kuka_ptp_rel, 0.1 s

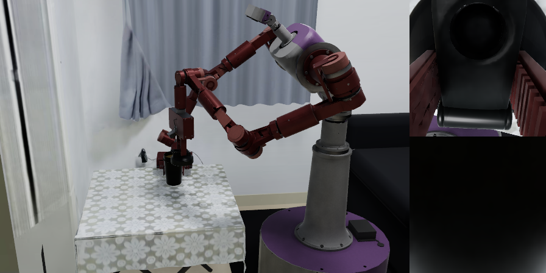R joints 11 94 -96 -27 100 -84 27, 515 -119 50, 9 99 -6, 100 -9 1, 75. L joints -16 106 -35 -67 -44 113 -82, 487 21 205, 0 1 -100, 30 -95 -1, 32. Camera 588 1772 904, -10 -93 -34, -99 11 0

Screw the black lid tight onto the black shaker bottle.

R: PTP_REL {A1 0.15, A2 0.27, A3 0.06, A4 -0.61, A5 0.20, A6 0.15, A7 -0.49}
R: GRIP(34.1)
L: GRIP(0.0)
